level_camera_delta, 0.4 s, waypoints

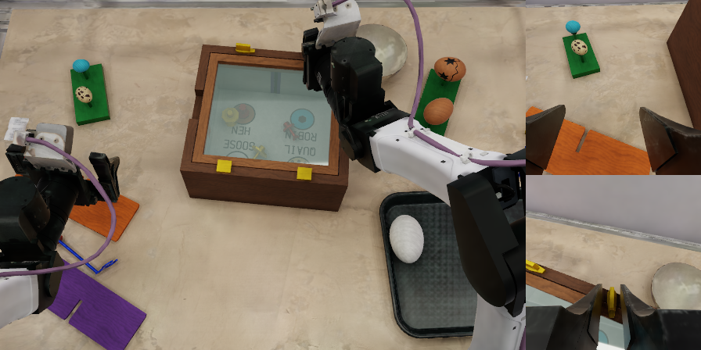R 83 715 539, -25 25 94, 96 -1 26, 22. L -291 761 361, 11 26 96, 99 0 -11, 90. Camera 855, 0 92 40, 100 0 0

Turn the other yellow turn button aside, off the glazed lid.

R502498500501500500501 L500500500500500500500
